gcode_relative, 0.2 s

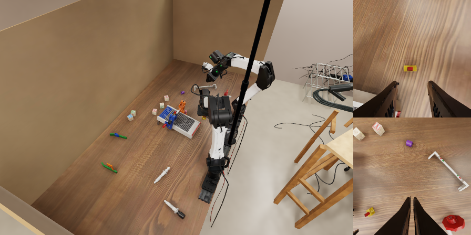R 265 -320 202, 49 -8 -87, -15 -99 0, 5. L 196 -125 77, 12 -49 -86, -96 -28 2, 40. Camera -65 832 1046, 31 -62 -72, -90 -44 0

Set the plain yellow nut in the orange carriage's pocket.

T1 G91 G1 X0.0 Y0.0 Z0.0 A0.0 B0.0 C0.0 S4.6
T2 G91 G1 X-0.1 Y0.3 Z-0.4 A0.0 B0.0 C0.0 S41.3
